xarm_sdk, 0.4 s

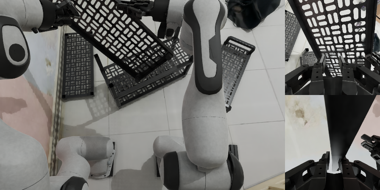R 445 27 731, 21 97 -8, -90 23 37, 17. L 360 185 760, 60 -26 -76, 26 -83 49, 30. Camera -50 -39 1190, 35 0 -94, 1 -100 1
right.set_servo_cartesian([444.6, 27.2, 731.2, 102.2, 67.7, 178.9])
right.set_gripper_position(171)
left.set_servo_cartesian([360.4, 184.6, 759.7, 147.1, -25.7, 33.2])
left.set_gripper_position(299)

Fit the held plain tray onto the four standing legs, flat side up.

right.set_servo_cartesian([442.0, 3.3, 745.3, 127.1, 82.5, 204.0])
right.set_gripper_position(1)
left.set_servo_cartesian([298.0, 230.2, 754.9, 160.3, -25.0, 21.4])
left.set_gripper_position(297)
